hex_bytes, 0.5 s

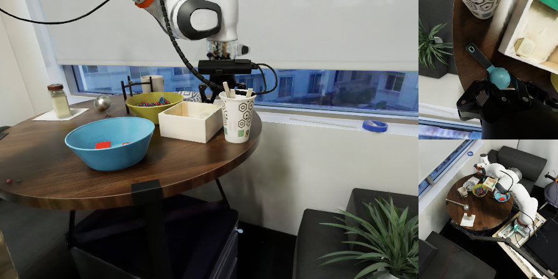R 34 240 712, 0 100 6, -100 0 8, 58. Camera 253, -1 42 91, 100 3 0

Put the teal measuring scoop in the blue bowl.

75E8F2432800800800CCE
